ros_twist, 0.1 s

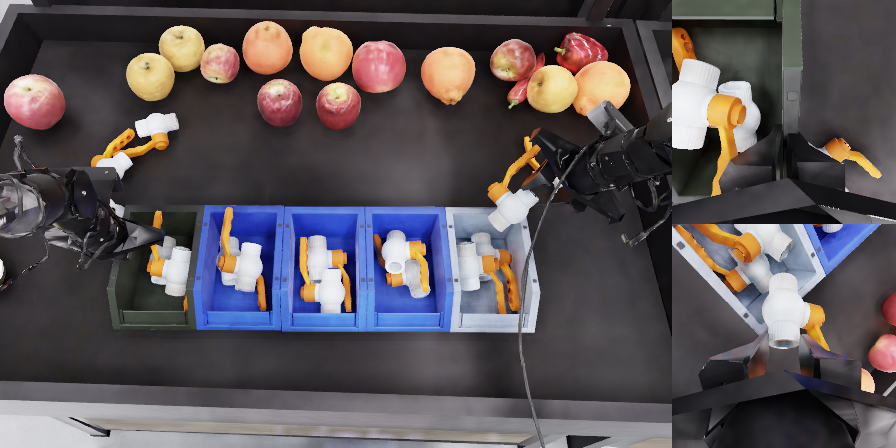R 424 -285 159, 24 38 -90, 53 72 44, 28. L 370 310 71, 15 -1 -99, 0 100 -1, 2. Camera -3 1 845, 48 0 -88, 0 -100 1

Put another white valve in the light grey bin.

right_twist: {linear: {x: -0.225, y: 0.077, z: -0.053}, angular: {x: -0.12, y: -0.20, z: 1.15}}
right_gripper: {position: 0.013}
left_twist: {linear: {x: 0.000, y: 0.000, z: 0.004}, angular: {x: 0.00, y: 0.00, z: 0.00}}
left_gripper: {position: 0.000}
